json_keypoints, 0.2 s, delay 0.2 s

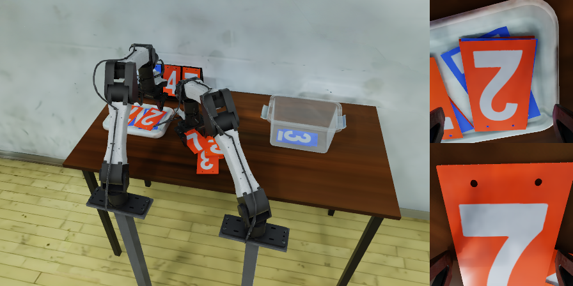R 356 77 15, -4 -5 -100, 73 -68 0, 90. L 443 293 81, -1 0 -100, -19 -98 0, 96. Camera -619 -273 943, 71 19 -68, 26 -97 0
{"right": {"points": [360.6, 82.9, 134.6, 315.4, 114.5, 14.7, 396.3, 39.8, 15.0]}, "left": {"points": [445.2, 293.0, 201.0, 432.4, 235.6, 81.3, 454.5, 349.9, 80.7]}}

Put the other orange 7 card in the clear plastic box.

{"right": {"points": [360.7, 82.5, 135.5, 319.1, 111.3, 15.9, 392.4, 43.7, 15.6]}, "left": {"points": [445.0, 293.0, 200.8, 432.2, 235.4, 81.1, 454.4, 350.1, 80.5]}}
